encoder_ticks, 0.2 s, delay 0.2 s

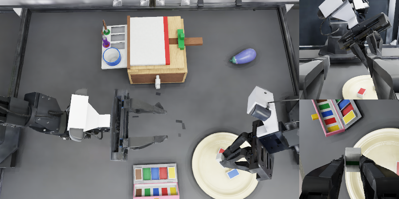R joints 14 -21 63 3 3 48, -79 -157 116, -18 70 -70, 73 -38 -56, 18. L joints -3 15 48 0 -72 0, -16 -11 196, -3 -99 16, -100 3 0, 46. Camera -116 8 679, 30 1 -95, -1 -100 -1
2212,1806,2764,2087,2079,2598,18,2017,2221,2594,2046,1226,2046,46

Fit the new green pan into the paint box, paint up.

2172,1845,2815,2060,1806,2747,13,2018,2214,2593,2048,1226,2044,47
